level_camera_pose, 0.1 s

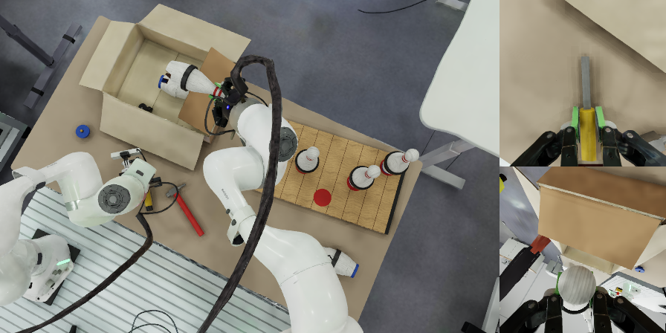R -98 1011 374, -45 67 58, -42 42 -81, 26. L -348 1243 157, -6 97 23, 97 1 23, 20. Camera 1262, -1 99 17, 100 1 0
R476753344455567558458542419026 L413811289494597523597501523020

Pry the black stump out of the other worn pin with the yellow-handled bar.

R476753344455567558458542419000 L414811289495597524597500523042
